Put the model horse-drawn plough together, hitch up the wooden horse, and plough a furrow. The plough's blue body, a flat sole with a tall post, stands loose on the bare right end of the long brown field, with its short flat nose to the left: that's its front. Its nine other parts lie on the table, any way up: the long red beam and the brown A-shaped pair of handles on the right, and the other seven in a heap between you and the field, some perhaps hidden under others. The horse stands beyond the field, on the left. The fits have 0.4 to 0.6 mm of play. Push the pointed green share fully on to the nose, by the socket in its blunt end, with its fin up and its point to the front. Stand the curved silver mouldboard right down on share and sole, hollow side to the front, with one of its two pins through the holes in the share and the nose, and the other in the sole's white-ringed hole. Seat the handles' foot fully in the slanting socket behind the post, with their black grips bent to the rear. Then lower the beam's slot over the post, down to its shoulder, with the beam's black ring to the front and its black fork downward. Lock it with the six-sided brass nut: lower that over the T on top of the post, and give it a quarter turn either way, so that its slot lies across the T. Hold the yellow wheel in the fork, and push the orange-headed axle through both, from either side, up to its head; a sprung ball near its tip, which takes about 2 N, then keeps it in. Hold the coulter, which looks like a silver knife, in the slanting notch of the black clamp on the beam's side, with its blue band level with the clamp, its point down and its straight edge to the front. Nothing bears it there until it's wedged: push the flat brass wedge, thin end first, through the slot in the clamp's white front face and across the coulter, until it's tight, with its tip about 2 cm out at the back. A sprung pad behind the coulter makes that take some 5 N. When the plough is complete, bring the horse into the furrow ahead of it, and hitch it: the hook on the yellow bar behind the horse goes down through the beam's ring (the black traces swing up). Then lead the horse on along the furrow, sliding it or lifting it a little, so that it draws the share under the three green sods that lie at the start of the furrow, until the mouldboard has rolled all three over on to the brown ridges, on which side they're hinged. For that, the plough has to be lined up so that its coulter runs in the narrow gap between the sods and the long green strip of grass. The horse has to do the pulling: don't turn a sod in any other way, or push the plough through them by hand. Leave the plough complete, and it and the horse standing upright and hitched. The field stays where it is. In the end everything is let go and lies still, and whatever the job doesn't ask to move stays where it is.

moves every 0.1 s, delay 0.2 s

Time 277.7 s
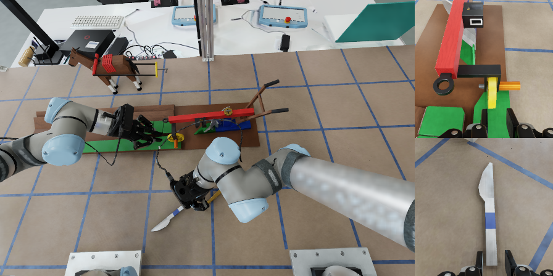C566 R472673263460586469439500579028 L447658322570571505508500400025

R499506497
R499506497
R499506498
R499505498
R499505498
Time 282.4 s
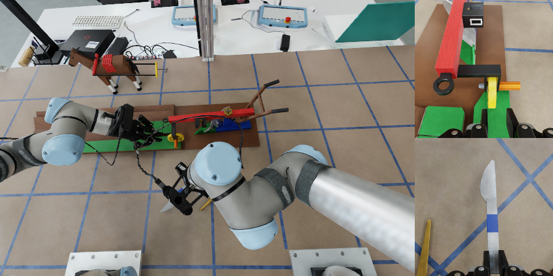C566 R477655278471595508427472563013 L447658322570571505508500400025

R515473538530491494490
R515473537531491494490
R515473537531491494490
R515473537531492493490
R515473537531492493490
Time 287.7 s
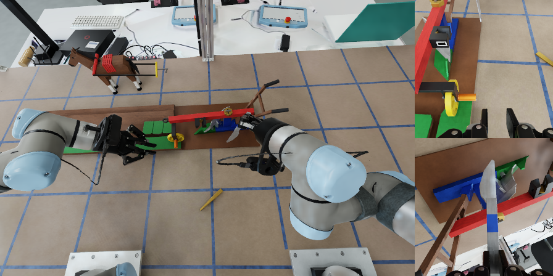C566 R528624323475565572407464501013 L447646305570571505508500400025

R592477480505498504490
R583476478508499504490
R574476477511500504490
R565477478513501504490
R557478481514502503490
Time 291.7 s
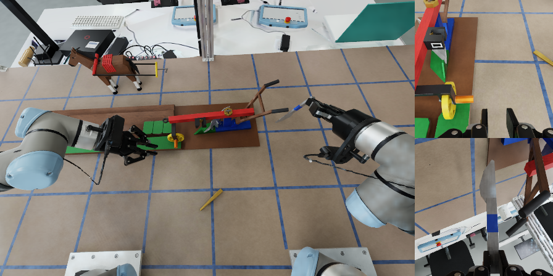C566 R573620333473546584409459492013 L448647304569572502502501400025

L546525476516553514500
L552528473518561514500
L555530471520568514500
L558530469520574513500
L560530468520578512500
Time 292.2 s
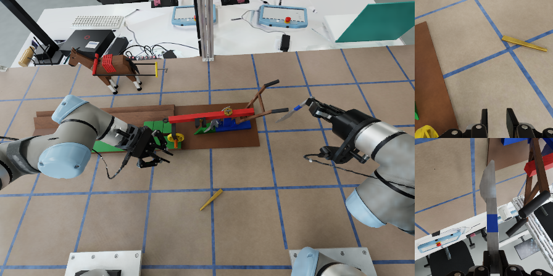C566 R573620333473546584409459493013 L459652299559580486463511408025

L562529467519581512500
L563527467518582511500
L563525468517582510500
L562522468515580509500
L560520470513576508500
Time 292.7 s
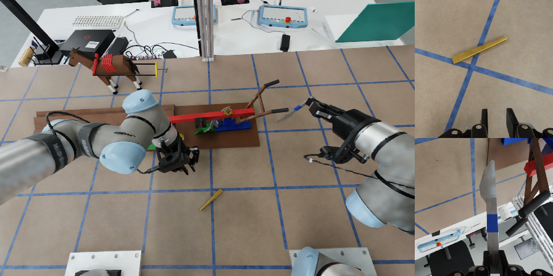C566 R573620333472546584409459492013 L479662288524592468405515474025

L557517471510570508500
L553514473508563507500
L547511476507554507500
L539508480505544505500
L528505485504532504500
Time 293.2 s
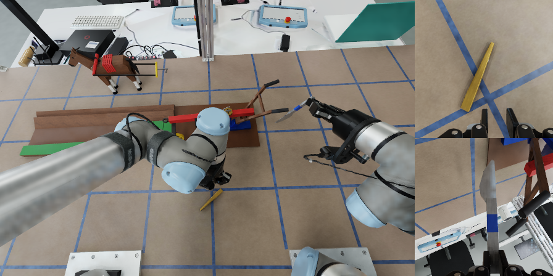C566 R573620333472546584409459492013 L496668279492596475413506549025

L519503491502521503500
L511501495501512502500
L506501498501506501500
L503500499500503500500
hold
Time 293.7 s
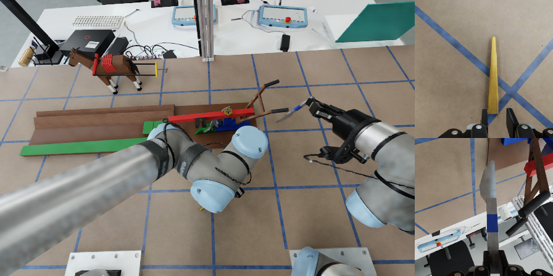C566 R573620333472546584409459492013 L504670274481597482433500574025

hold
hold
hold
L500503500
L499506499
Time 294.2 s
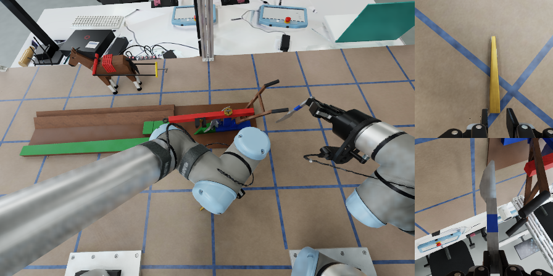C566 R573620333472546584409459492013 L505670274481597483435500576025

L498508499
L498509498
L497510497
L497509498
L497509498
L497508498
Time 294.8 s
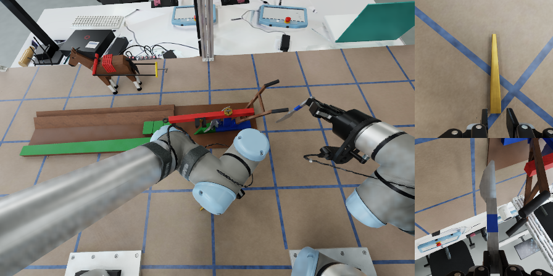C566 R573620333473546584409459492013 L505672274481597483435500576025

L497507498
L497507498
L497506498
L497506498
L497505499
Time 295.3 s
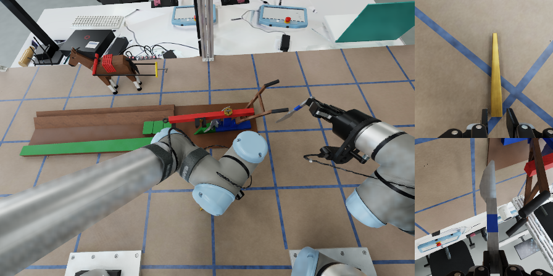C566 R573620333473546584409459492013 L504674274481597483435500576025

L497505499
L498505499
L497505499
L497505499
L497505499
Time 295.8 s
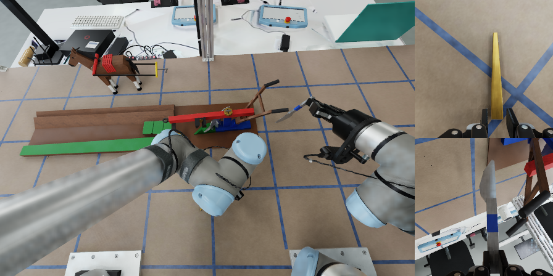C566 R573620333473546584409459492013 L504675273481597483435501576025

L497505499
L497505499
L497504499
L498504499
L498503499
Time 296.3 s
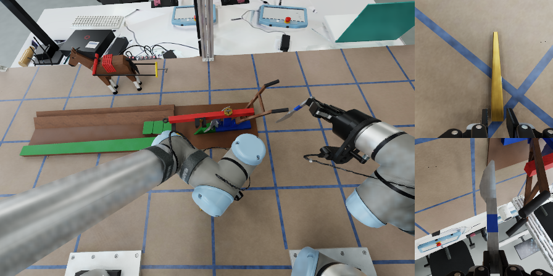C566 R573620333473546584409459493013 L504676273481597483435501576025

L498502499
L498501499
L498501499
L498501499
hold
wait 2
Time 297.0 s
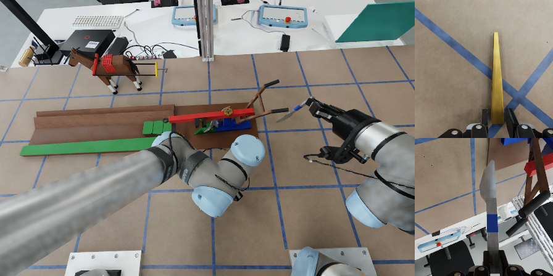C566 R573620333473546584409459493013 L504677273481597483435501576025

hold
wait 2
L501499501501501500475
L501499501501501500475
L501499501500500500475
hold
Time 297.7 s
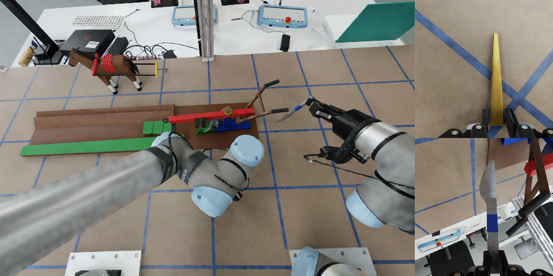C566 R573620333473546584409459493013 L503677273481597483435500576025

L501499499500500500486
L501500499500500500486
L501500499500500500486
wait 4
L499492500
L499483500
L499469501
L500458501
L500464501
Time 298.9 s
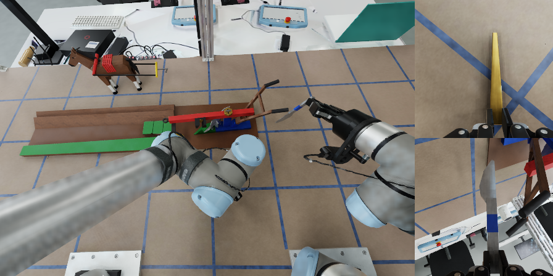C566 R573620333473546584409459493013 L503676273481597483435500576014

L500474500
L500485500
L500492500
L500496500
hold
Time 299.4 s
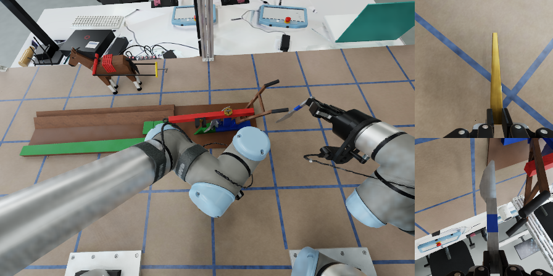C566 R573620333473546584409459493013 L503667273481597483435500576014

hold
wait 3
R501497495
R503495490
R505492485
R506491481
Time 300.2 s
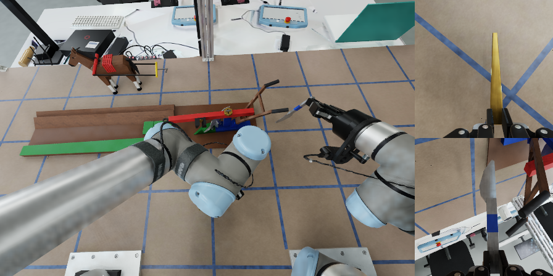C566 R573620333472546584409459492013 L503666273481597483435500576014

R507490480
R506490481
R506490481
R506490481
R506490480
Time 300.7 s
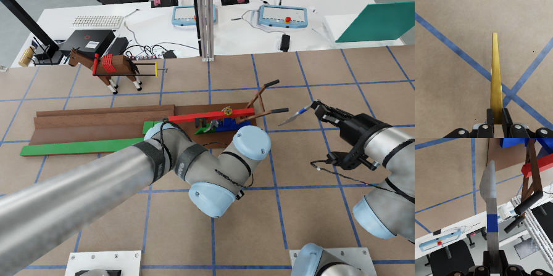C566 R575617328472546584409459492013 L503666273481597483435500576014

R506490481
R506491481
R506491483
R505493485
R504493486
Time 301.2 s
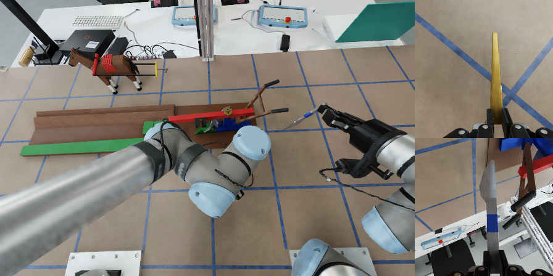C566 R576614322472546584409459492013 L503666273481597483435500576014

R504494488
R503495489
R503495489
R503496490
R503496491
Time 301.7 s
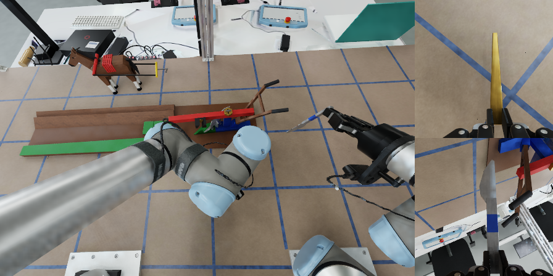C566 R578612318472546584409459492013 L503666273481597483435500576014

R503496492
R502497493
R502497493
R502498494
R502498494
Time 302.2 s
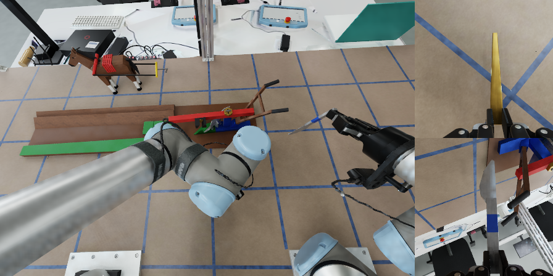C566 R578611316472546584409459492013 L503666273481597483435500576014

R502498495
R501498496
R501498496
R501499496
R501499496
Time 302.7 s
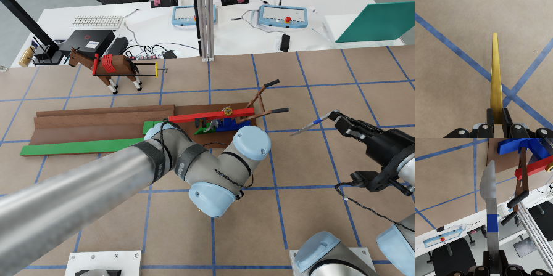C566 R579610314472546584409459492013 L503666273481597483435500576014

R501499496
R501499496
R501499496
R502499496
R502499496
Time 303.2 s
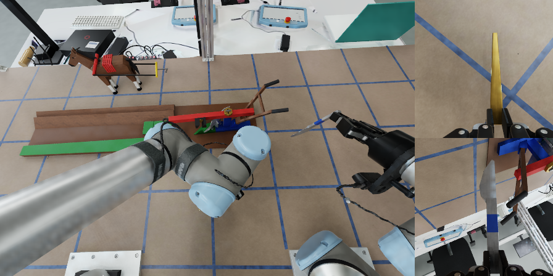C566 R579609313472546584409459492013 L503666273481597483435500576014

R501499497
R501499498
hold
hold
hold
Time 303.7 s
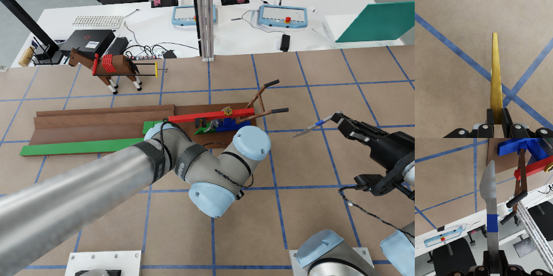C566 R580609312472546584409459492013 L503666273481597483435500576014

L499500501
L498498504501496500490
L495496508501491500490
L492493514502484499490
L488489519503477499490
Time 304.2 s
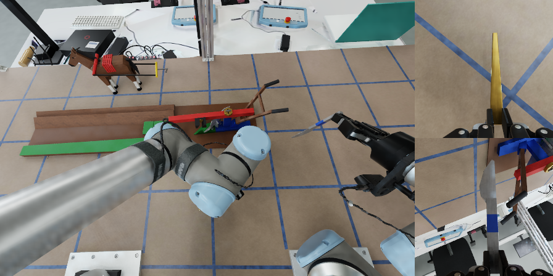C566 R580609312472546584409459492013 L503666273481597483435500576014

L484486525504470499490
L480483530504464499490
L477481534505458499490
L473478538505453498490
L469476541505448498490
